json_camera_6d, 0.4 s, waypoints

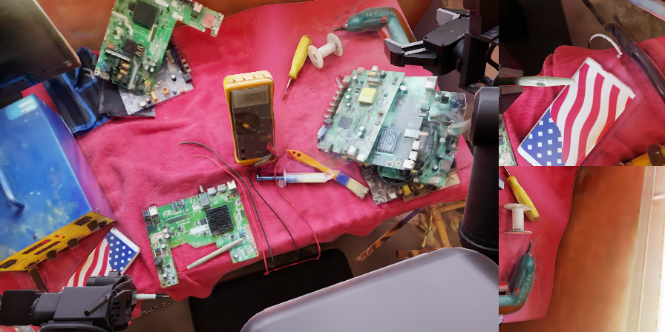R 277 -244 683, -44 -55 71, 85 -50 13, 107. L -215 232 681, 0 25 97, -1 -97 25, 10. Camera 776, 0 -26 -97
{"right": {"position": [0.277, -0.244, 0.683], "rotation": [-0.286, -0.667, -0.688, 0.854, -0.503, 0.133], "gripper": 0.107}, "left": {"position": [-0.215, 0.232, 0.681], "rotation": [-1.000, 0.010, -0.005, -0.011, -0.969, 0.249], "gripper": 0.010}}

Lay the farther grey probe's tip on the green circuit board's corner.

{"right": {"position": [0.277, -0.244, 0.683], "rotation": [-0.286, -0.667, -0.688, 0.854, -0.503, 0.133], "gripper": 0.107}, "left": {"position": [-0.215, 0.243, 0.689], "rotation": [-0.992, 0.122, -0.037, -0.127, -0.961, 0.246], "gripper": 0.000}}
